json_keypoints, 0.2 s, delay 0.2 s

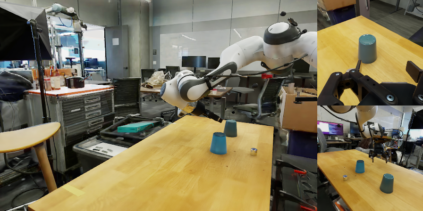R 512 -218 114, -58 -65 -48, -74 67 -1, 88. Camera 249 816 400, 50 -84 -21, -86 -51 0
{"arm": {"points": [582.0, -139.7, 172.3, 551.6, -254.1, 114.9, 472.1, -181.7, 113.5]}}

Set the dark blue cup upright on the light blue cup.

{"arm": {"points": [574.3, -184.8, 150.2, 550.8, -300.3, 91.9, 466.6, -233.3, 92.4]}}
